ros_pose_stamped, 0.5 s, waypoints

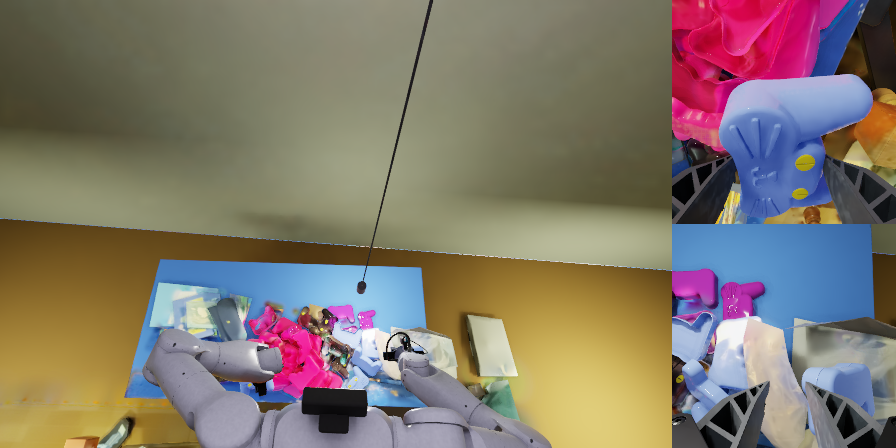R 265 -234 205, 42 3 -91, 7 -100 0, 25. L 139 295 154, -12 28 -95, -95 -31 2, 57. Camera 55 5 1532, 48 1 -88, 4 -100 1
right_pose: {position: {x: 0.2652, y: -0.2342, z: 0.2051}, orientation: {x: -0.976, y: -0.035, z: -0.215, w: 0.006}}
right_gripper: {position: 0.0246}
left_pose: {position: {x: 0.1393, y: 0.2951, z: 0.1536}, orientation: {x: -0.797, y: 0.583, z: 0.132, w: 0.082}}
left_gripper: {position: 0.0571}

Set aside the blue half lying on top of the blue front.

right_pose: {position: {x: 0.3122, y: -0.1131, z: 0.1288}, orientation: {x: -0.986, y: 0.117, z: -0.118, w: -0.023}}
right_gripper: {position: 0.0225}
left_pose: {position: {x: 0.1070, y: 0.3713, z: 0.0712}, orientation: {x: -0.697, y: 0.691, z: 0.134, w: 0.134}}
left_gripper: {position: 0.0168}
